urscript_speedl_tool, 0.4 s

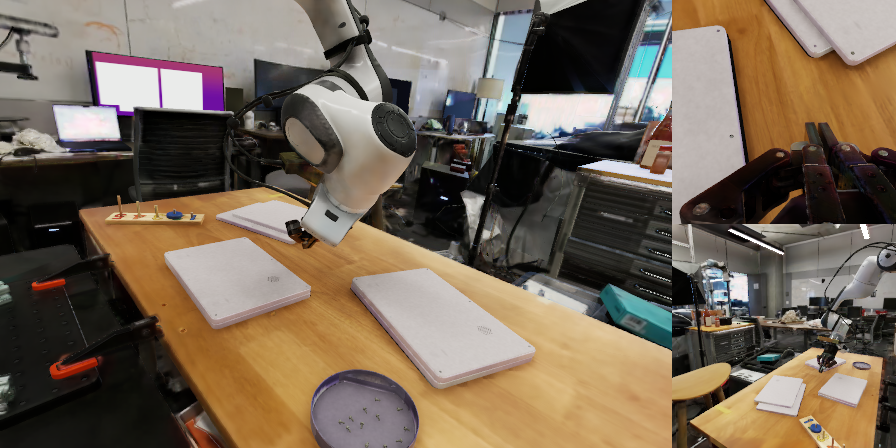R -34 276 643, -32 72 62, 88 -1 47, 2. Camera 333, 3 34 94, 100 -8 0

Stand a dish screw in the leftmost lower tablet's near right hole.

speedl(in_tool([0.101, 0.010, 0.119, -0.35, 0.31, 0.30]), a=5)
rq_move(255)
